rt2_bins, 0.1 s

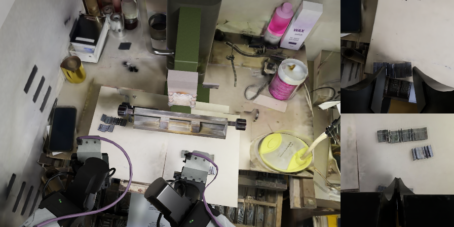R 209 -95 58, 78 -11 -62, -12 -99 1, 0. L 230 179 25, 76 12 -64, 12 -99 -4, 44. Camera 9 -44 901, 43 2 -90, 9 -100 2

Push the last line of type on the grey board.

0 130 121 128 129 131 134 255 127 128 126 128 129 128 126
